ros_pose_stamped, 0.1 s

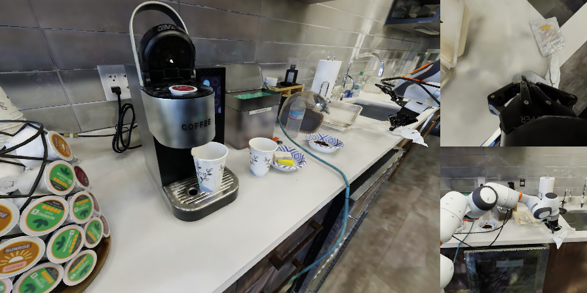R 546 -635 23, 28 -25 -93, -68 -73 0, 0. Camera 333 618 379, 72 -49 -50, -55 -84 3
pose: {position: {x: 0.5465, y: -0.6348, z: 0.0234}, orientation: {x: 0.913, y: -0.359, z: 0.180, w: 0.068}}
gripper: {position: 0.0000}

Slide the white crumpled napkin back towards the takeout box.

pose: {position: {x: 0.5456, y: -0.6325, z: 0.0157}, orientation: {x: 0.913, y: -0.360, z: 0.178, w: 0.068}}
gripper: {position: 0.0001}
